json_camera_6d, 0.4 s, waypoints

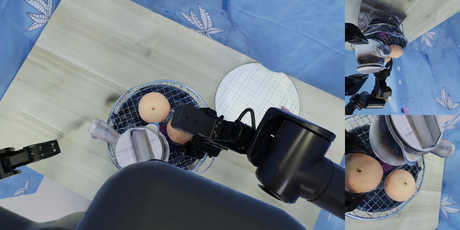R 27 37 769, -54 -4 84, 31 -94 16, 66. L -242 67 668, 91 -29 31, 30 -10 -95, 58. Camera 965, 0 -17 -99
{"right": {"position": [0.027, 0.037, 0.769], "rotation": [-0.780, -0.352, -0.517, 0.315, -0.935, 0.163], "gripper": 0.066}, "left": {"position": [-0.242, 0.067, 0.668], "rotation": [-0.305, -0.952, 0.008, 0.296, -0.103, -0.950], "gripper": 0.058}}

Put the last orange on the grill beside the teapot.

{"right": {"position": [0.027, 0.036, 0.770], "rotation": [-0.781, -0.348, -0.518, 0.314, -0.936, 0.156], "gripper": 0.086}, "left": {"position": [-0.242, 0.067, 0.668], "rotation": [-0.304, -0.952, 0.008, 0.295, -0.102, -0.950], "gripper": 0.058}}
